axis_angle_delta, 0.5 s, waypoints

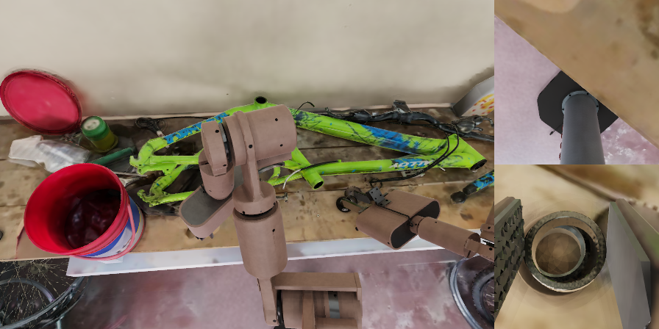R 487 77 45, 58 31 -75, 48 -88 1, 34. L 431 420 132, 2 1 -100, 67 -74 0, 81. Camera 257 399 734, 45 -6 -89, -7 -100 3

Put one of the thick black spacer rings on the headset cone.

right position: 0.2 0.4 -0.4; rotation: 0.14 0.98 0.15 0.3; gripper: 2.3
left position: 0.0 -0.1 0.0; rotation: 0.65 0.00 0.76 0.1; gripper: 8.1
